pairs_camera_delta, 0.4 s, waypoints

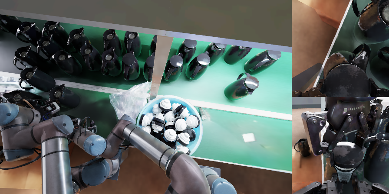R -424 163 797, -74 -11 66, 35 -90 25, 31. L -478 135 792, 0 26 97, -24 -94 25, 78. Camera 1001, 0 -26 -97

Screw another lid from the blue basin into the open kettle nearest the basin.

R: position x=+0 y=+0 z=+2 rotation rx=-0.1 ry=+0.2 rz=+0.0 grip=-19 | L: position x=+0 y=+0 z=-1 rotation rx=+0.0 ry=+3.6 rz=+13.4 grip=-18
